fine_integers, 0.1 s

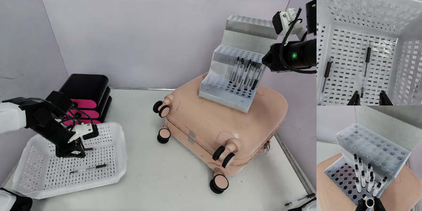R 324 -298 439, 82 14 -55, 17 -98 1, 9. L 207 278 126, 11 -37 -92, -90 -43 7, 23. Camera -176 8 685, 76 1 -65, 3 -100 2
32404,-29796,43912,-26932,-2466,-14544,869,20713,27774,12607,24181,-14951,4290,2253

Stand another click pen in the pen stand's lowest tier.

33375,-29009,44367,-26358,-2816,-14840,0,20581,28273,11930,22968,-17114,4625,2334
